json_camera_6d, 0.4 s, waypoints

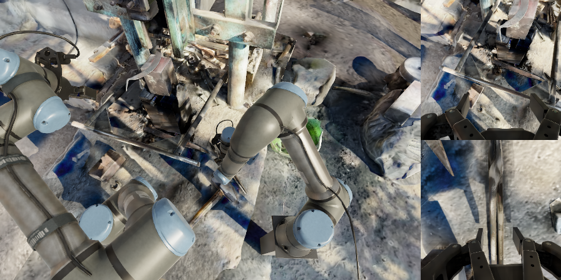R 82 124 1331, -2 49 87, 84 -46 28, 46. L -433 -143 797, 3 3 100, 100 2 -3, 88. Camera 1249, 0 -48 -88
{"right": {"position": [0.082, 0.124, 1.331], "rotation": [-0.535, -0.741, 0.405, 0.845, -0.459, 0.276], "gripper": 0.046}, "left": {"position": [-0.433, -0.143, 0.797], "rotation": [0.017, -0.999, 0.032, 0.999, 0.016, -0.031], "gripper": 0.088}}

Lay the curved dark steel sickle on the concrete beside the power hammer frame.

{"right": {"position": [0.095, 0.091, 1.266], "rotation": [-0.523, -0.750, 0.405, 0.852, -0.450, 0.267], "gripper": 0.046}, "left": {"position": [-0.433, -0.144, 0.797], "rotation": [0.017, -0.999, 0.032, 0.999, 0.016, -0.031], "gripper": 0.088}}
